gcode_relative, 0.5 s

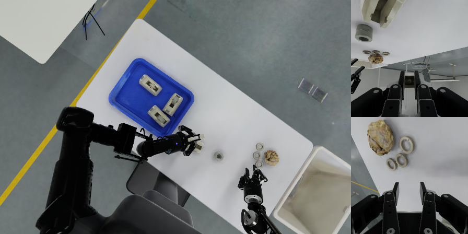R 329 -277 81, 62 11 -78, -77 26 -58, 39. L 310 32 150, 57 -58 -58, 71 71 -1, 17. Camera 306 148 1003, 3 2 -100, 56 -83 0

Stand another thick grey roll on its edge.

T1 G91 G1 X-27.5 Y79.6 Z-3.0 A26.1 B11.2 C-18.7 S39.4
T2 G91 G1 X0.0 Y0.0 Z0.0 A0.0 B0.0 C0.0 S10.8
